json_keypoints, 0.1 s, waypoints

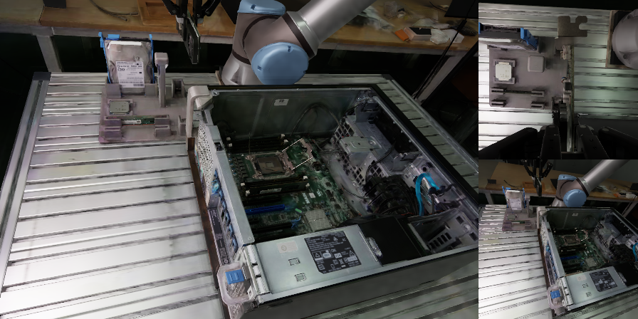R 143 -206 243, 5 1 -100, -6 100 1, 15. Camera 714 -310 513, -61 31 -73, 26 95 18
{"arm": {"points": [137.1, -207.4, 362.6, 144.0, -224.0, 242.7, 142.0, -188.7, 242.9]}}

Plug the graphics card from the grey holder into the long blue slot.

{"arm": {"points": [219.0, -169.0, 380.0, 230.5, -174.9, 260.3, 221.8, -156.9, 260.2]}}
